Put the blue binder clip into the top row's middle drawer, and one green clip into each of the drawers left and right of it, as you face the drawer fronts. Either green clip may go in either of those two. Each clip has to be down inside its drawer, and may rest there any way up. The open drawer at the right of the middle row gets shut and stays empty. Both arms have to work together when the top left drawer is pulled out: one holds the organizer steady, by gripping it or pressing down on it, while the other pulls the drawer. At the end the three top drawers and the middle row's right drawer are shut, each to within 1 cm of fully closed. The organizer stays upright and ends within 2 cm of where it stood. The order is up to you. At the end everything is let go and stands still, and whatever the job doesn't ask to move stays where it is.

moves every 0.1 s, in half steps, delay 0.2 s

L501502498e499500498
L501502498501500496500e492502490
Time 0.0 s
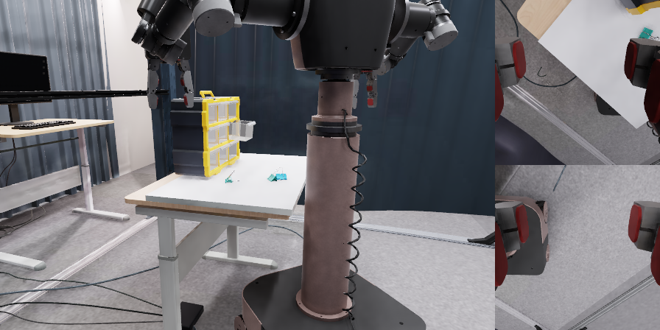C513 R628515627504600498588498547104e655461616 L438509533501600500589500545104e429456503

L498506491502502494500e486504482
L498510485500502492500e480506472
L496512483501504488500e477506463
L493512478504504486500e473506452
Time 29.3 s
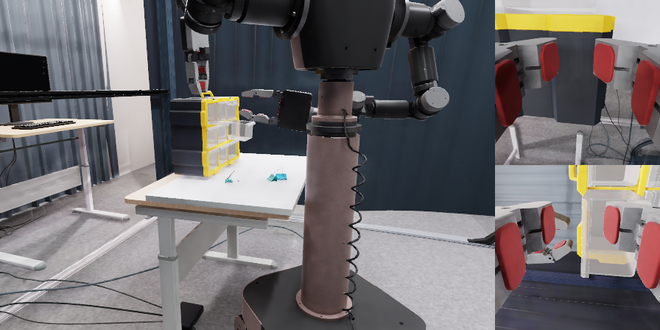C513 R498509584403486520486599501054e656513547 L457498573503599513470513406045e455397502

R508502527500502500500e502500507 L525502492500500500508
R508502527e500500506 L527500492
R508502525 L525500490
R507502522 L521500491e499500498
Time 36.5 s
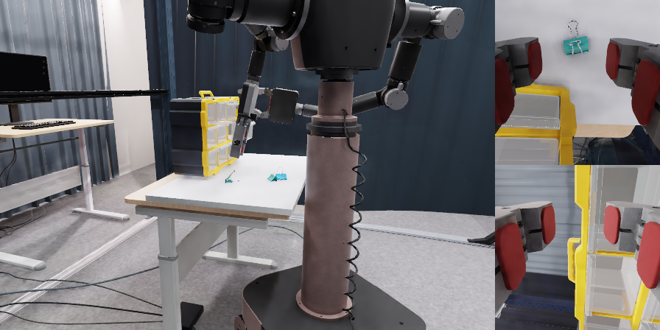C513 R491507635405485526485599502054e641503581 L492556558477597494486491401072e485423524

L498506499
L498506499
L498506499
L498506499
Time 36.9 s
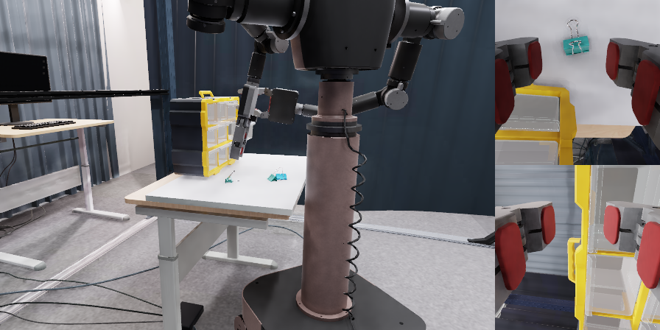C513 R491507635405485526485599502054e641503581 L491557558477597494486491401072e484426525

L500506500e489516503
L500504500e486518505
L503506497
L501506498
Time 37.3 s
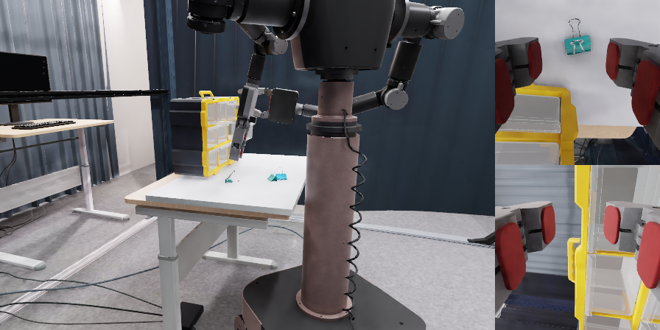C513 R491507635405485526485599502054e641503581 L491559558477597494486491401072e483427525

L498504499
L498504499
L500506500
L500506500
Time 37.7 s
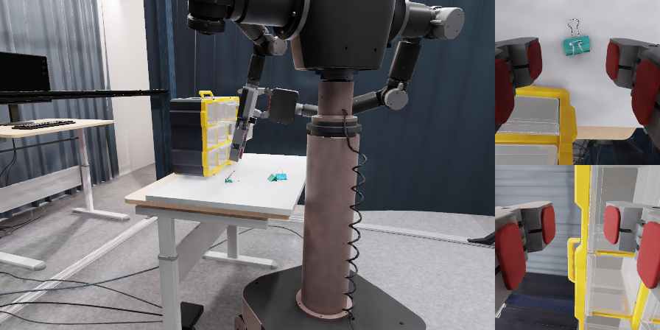C513 R491507635405485526485599502054e641503581 L491559558477597494486491401072e482428526

L498504499e491516502
Le489516503
L502504499
hold
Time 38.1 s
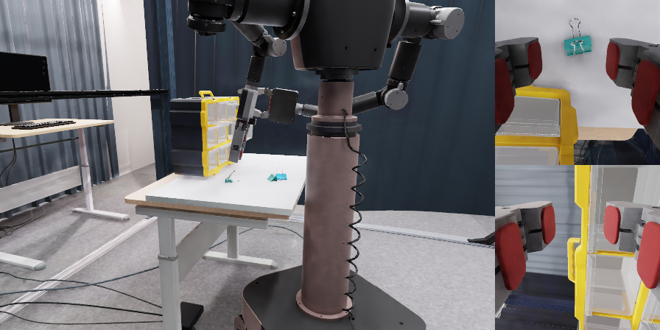C513 R491507635405485526485599502054e641503581 L491560558478597494486491401072e481430526

hold
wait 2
R489504503 L497510497502500501489
R478508507498502499500 L494522492506500502489
R474508506 L490524491505498503500
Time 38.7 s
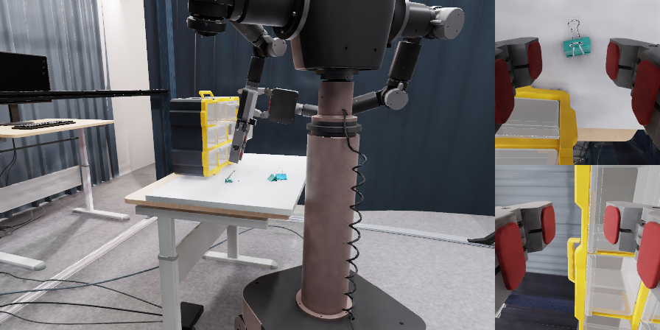C513 R491509635404486526486599502054e639502581 L491562557477597495487491401062e480430526

R474506506 L488522491505498503500
R483502504 L495514495
R492498500 L495514497
R498498501 L494524498
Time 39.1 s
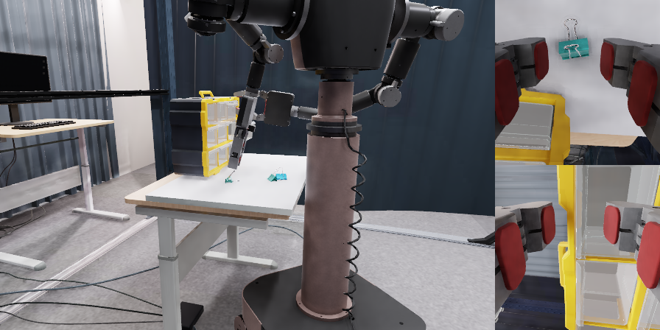C513 R486510636405486527486599501054e634500582 L489566555476597498488494401061e480430526

R496496501 L492528498502500501500e491522504
R496496501 L492526498e489522503
R496498501 L493526494
R496498501 L493526496502500501500
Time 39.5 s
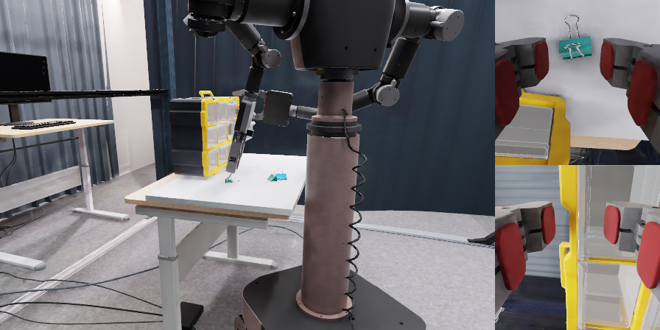C513 R485509636405486527486599501054e633499582 L487571556475597499488496401060e479433526

R498494501 L494520498
R500490500 L496516499
R500486500 L498512499
R500484500 L496510499
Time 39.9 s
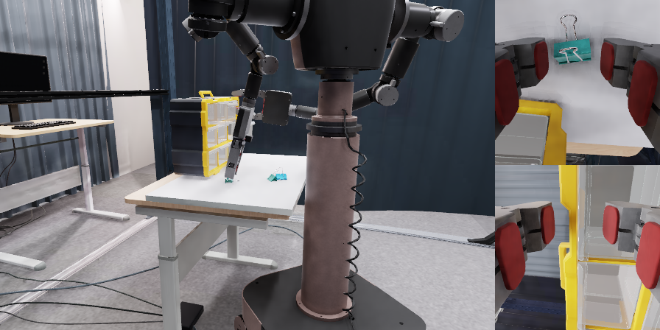C513 R484509636405487527486599501054e632499582 L486576555475597500487497401060e478436527

R500482500e505508487 L498508499e492516500
R500482500e504508486 L498508499e492518500
R513488499 L500510500
R524496494 L498508499
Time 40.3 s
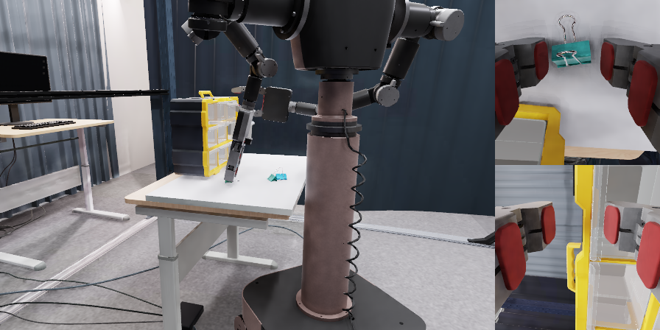C513 R484506636405487527487599501054e634500581 L486578555476597500487497401060e478438527

R516500494 L498506499
R517500496 L498504499500500500481
R524500494 L500506500500500500481
R516500496 L500504500
